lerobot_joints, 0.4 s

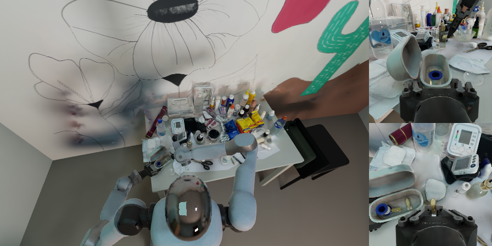R joints 19 75 -83 103 136 -11 60, 454 66 94, 40 16 -90, 40 -92 2, 9. L joints 94 -51 -28 -96 -22 -4 36, 406 183 24, 63 -69 -37, -74 -67 0, 61. Camera -101 19 1410, 53 -1 -85, 0 -100 1
{"right_j1.pos": 19.0, "right_j2.pos": 75.3, "right_j3.pos": -83.5, "right_j4.pos": 102.7, "right_j5.pos": 136.1, "right_j6.pos": -11.4, "right_j7.pos": 59.9, "right_grip.pos": 9, "left_j1.pos": 93.6, "left_j2.pos": -51.2, "left_j3.pos": -27.7, "left_j4.pos": -95.7, "left_j5.pos": -21.8, "left_j6.pos": -4.3, "left_j7.pos": 36.2, "left_grip.pos": 59}

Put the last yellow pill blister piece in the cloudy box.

{"right_j1.pos": 14.9, "right_j2.pos": 81.0, "right_j3.pos": -81.7, "right_j4.pos": 95.7, "right_j5.pos": 130.0, "right_j6.pos": -22.5, "right_j7.pos": 53.6, "right_grip.pos": 3, "left_j1.pos": 93.6, "left_j2.pos": -51.2, "left_j3.pos": -27.7, "left_j4.pos": -95.7, "left_j5.pos": -21.8, "left_j6.pos": -4.3, "left_j7.pos": 36.2, "left_grip.pos": 44}
